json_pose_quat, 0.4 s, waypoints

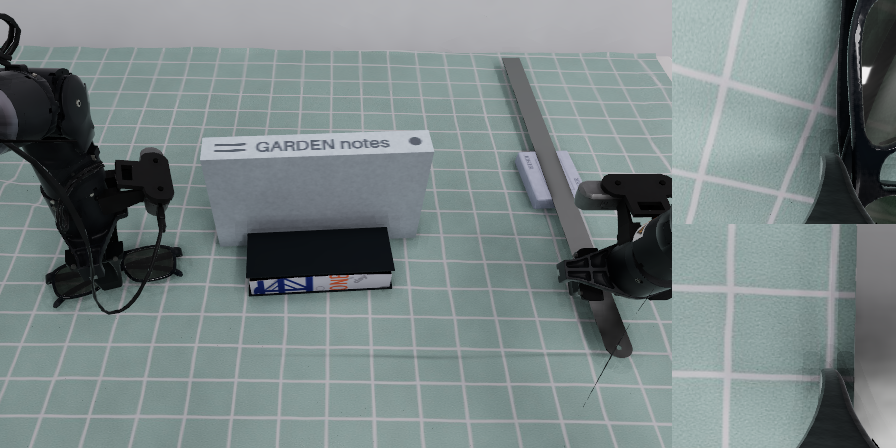R 360 -278 24, 36 1 -93, 2 -100 0, 45. L 373 281 30, -7 -1 -100, -95 -32 7, 41. Camera 12 34 552, 63 -2 -78, 0 -100 2
{"right": {"position": [0.360, -0.278, 0.024], "rotation": [0.000, -0.983, -0.012, -0.186], "gripper": 0.045}, "left": {"position": [0.373, 0.281, 0.030], "rotation": [0.025, 0.811, -0.583, -0.027], "gripper": 0.041}}

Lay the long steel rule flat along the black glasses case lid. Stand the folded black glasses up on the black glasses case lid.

{"right": {"position": [0.362, -0.276, 0.025], "rotation": [0.003, -0.981, -0.012, -0.192], "gripper": 0.015}, "left": {"position": [0.379, 0.280, 0.028], "rotation": [0.018, 0.812, -0.583, -0.018], "gripper": 0.013}}
